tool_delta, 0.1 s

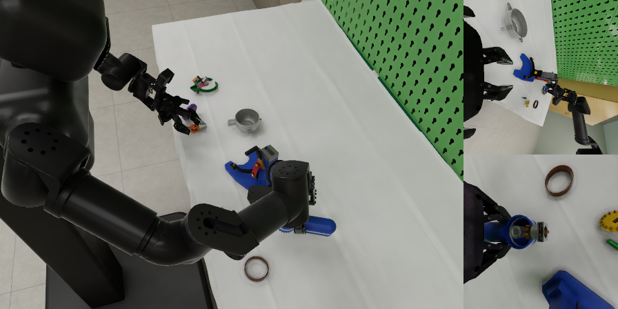R 205 978 506, 25 97 -3, 18 -2 98, 44. L -128 923 837, 78 34 -53, -52 -13 -84, 48. Camera 1050, 0 79 61, 100 0 0

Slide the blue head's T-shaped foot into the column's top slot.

R524497453492504504488 L500500500500500500499
